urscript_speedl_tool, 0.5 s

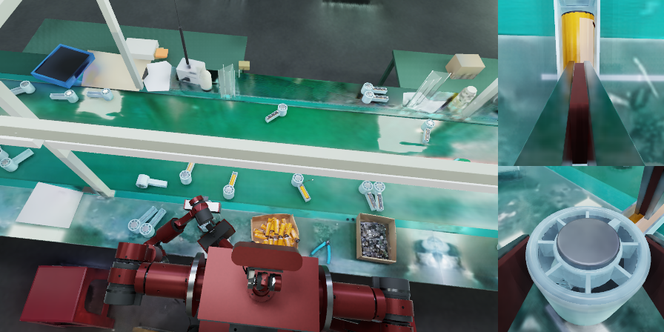R -178 1358 406, -57 50 65, 75 -1 66, 57. L -177 1352 479, 2 98 22, 100 0 -8, 0. Camera 1406, 2 88 47, 100 -2 0

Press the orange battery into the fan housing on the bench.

speedl(in_tool([0.000, 0.000, 0.000, 0.00, 0.00, 0.00]), a=5) # right
rq_move(106) # right
speedl(in_tool([0.000, 0.003, 0.006, 0.00, 0.00, 0.00]), a=5) # left
rq_move(255) # left
